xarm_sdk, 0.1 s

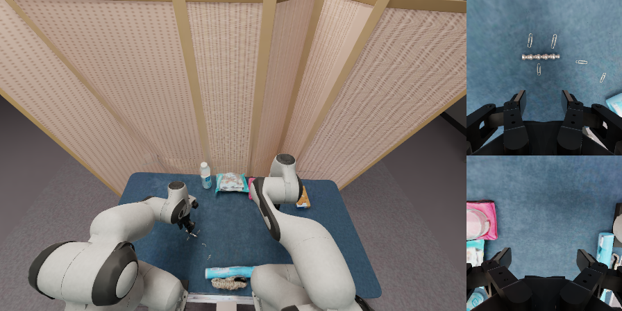R 336 -253 324, 1 -1 -100, -100 -1 -1, 85. L 279 195 136, -22 2 -98, -45 -89 9, 47. Camera -119 -44 1171, 67 -2 -74, -1 -100 2
right.set_servo_cartesian([336.5, -253.1, 324.3, -179.7, -0.7, -89.7])
right.set_gripper_position(849)
left.set_servo_cartesian([278.7, 195.1, 136.0, 175.0, 11.5, -28.0])
left.set_gripper_position(466)

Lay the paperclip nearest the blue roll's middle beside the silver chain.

left.set_servo_cartesian([270.5, 197.9, 137.9, 176.6, 12.4, -27.2])
left.set_gripper_position(471)
